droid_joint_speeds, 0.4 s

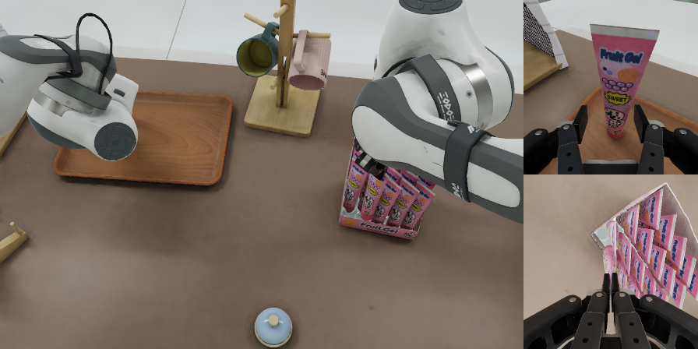R joints 65 3 -37 -112 -1 115 -17, 492 -138 186, 1 -2 -100, 75 -67 2, 5. L joints -8 21 1 -116 114 148 -137, 714 475 65, 72 48 -50, 55 -83 0, 57. Camera 2 2 851, 57 7 -82, 12 -99 -1

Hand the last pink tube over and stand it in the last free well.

[0.00, 0.00, 0.00, -0.01, 0.00, 0.01, 0.00, 1.00, 0.00, -0.01, 0.00, -0.02, 0.00, 0.00, 0.00, 0.34]
